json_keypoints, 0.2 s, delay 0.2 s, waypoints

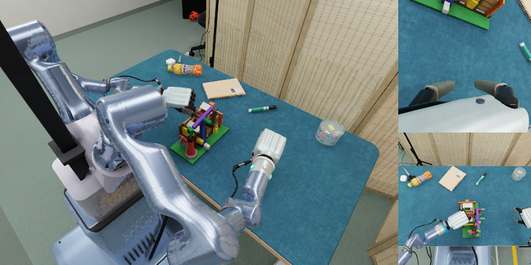R 378 -322 164, 29 50 -82, 89 18 42, 27, tips -6 71 133, -4 122 140, -12 86 85, -30 85 81, -49 91 78. L 360 -23 140, 40 -38 -83, 27 -82 50, 0, tips -8 84 129, -6 110 137, 5 86 86, 23 87 81, 41 93 79. Camera -130 -521 780, 49 47 -73, 68 -73 0
{"right": {"points": [343.1, -381.5, 262.5, 356.5, -326.3, 154.1, 398.7, -317.7, 174.2], "thumb": [-5.7, 71.4, 133.3], "index": [-4.2, 121.9, 140.2], "middle": [-12.1, 86.0, 85.1], "ring": [-30.1, 85.5, 80.6], "little": [-49.2, 91.0, 77.9]}, "left": {"points": [311.7, 22.1, 240.0, 362.8, -31.3, 144.9, 357.4, -14.8, 134.9], "thumb": [-8.2, 84.4, 128.7], "index": [-5.8, 110.4, 136.8], "middle": [4.7, 86.0, 85.6], "ring": [22.6, 87.0, 81.0], "little": [41.2, 93.4, 78.5]}}

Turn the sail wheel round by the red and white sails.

{"right": {"points": [342.9, -382.1, 263.1, 355.6, -327.4, 154.2, 400.0, -318.2, 175.4], "thumb": [-5.7, 71.6, 133.2], "index": [-4.2, 121.7, 140.2], "middle": [-12.1, 85.9, 85.2]}, "left": {"points": [330.0, 22.1, 251.0, 380.5, -31.3, 155.7, 375.1, -14.8, 145.7], "thumb": [-8.3, 83.8, 129.0], "index": [-5.8, 109.8, 136.5], "ring": [22.6, 87.0, 81.1]}}
